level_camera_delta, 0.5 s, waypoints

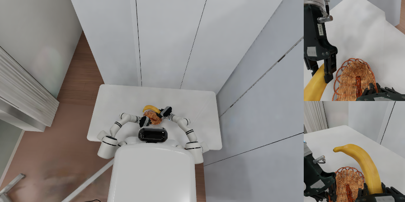R 83 1357 592, -54 65 53, 65 -8 75, 34. L 7 1423 513, 60 78 14, -36 42 -83, 7. Camera 1468, 1 89 46, 100 -2 0

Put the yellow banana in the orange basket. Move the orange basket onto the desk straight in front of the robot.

R478532483500500501489 L476467496500500500523
